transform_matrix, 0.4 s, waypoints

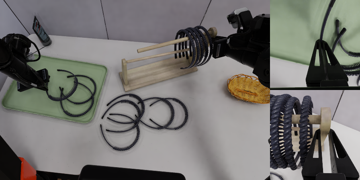R 501 -218 215, 78 36 -51, 42 -91 0, 12. L 333 371 59, 9 -10 -99, 42 -90 13, 2. Camera 67 -3 657, 44 5 -89, 11 -99 0
right matrix: 0.460 0.417 0.784 0.501 0.210 -0.909 0.360 -0.218 0.863 -0.001 -0.506 0.215; gripper: 0.012
left matrix: 0.905 0.416 0.091 0.333 0.424 -0.900 -0.099 0.371 0.041 0.128 -0.991 0.059; gripper: 0.002

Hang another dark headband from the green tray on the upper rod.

right matrix: 0.460 0.418 0.783 0.501 0.207 -0.908 0.364 -0.218 0.863 -0.005 -0.505 0.216; gripper: 0.000
left matrix: 0.903 0.416 0.105 0.337 0.425 -0.899 -0.099 0.372 0.054 0.135 -0.989 0.087; gripper: 0.000
